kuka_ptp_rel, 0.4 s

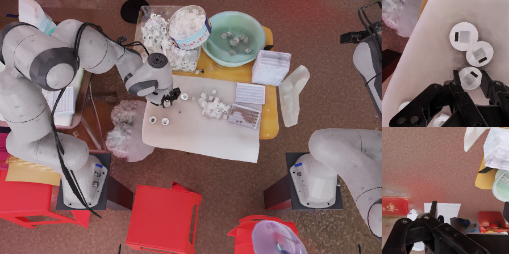R joints -3 -62 -8 -160 -2 127 -10, 352 -524 396, 48 2 -88, -3 100 1, 87. L joints -14 18 -30 -145 23 158 94, 305 139 18, -1 0 -100, 34 -94 0, 32. Camera -265 11 1217, 36 2 -93, 0 -100 -2

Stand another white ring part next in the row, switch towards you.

L: PTP_REL {A1 2.72, A2 -6.32, A3 -4.73, A4 -0.98, A5 -9.32, A6 -4.13, A7 0.32}
L: GRIP(0.0)
